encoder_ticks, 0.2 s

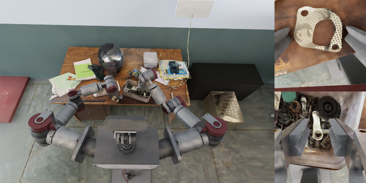R joints 165 -108 -95 -46 -12 109 38, 470 -113 96, 28 -12 -95, -14 -99 8, 28. L joints 21 91 -20 -56 -60 88 -51, 442 152 7, 7 -2 -100, -29 -96 0, 73. Camera -179 -34 1234, 50 -1 -87, 1 -100 2
3921,824,962,1527,1917,3285,2475,28,2283,3079,1822,1405,1360,3047,1465,73

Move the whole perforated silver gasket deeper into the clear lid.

3931,776,1045,1637,1800,3213,2510,28,2283,3081,1823,1400,1365,3049,1452,73
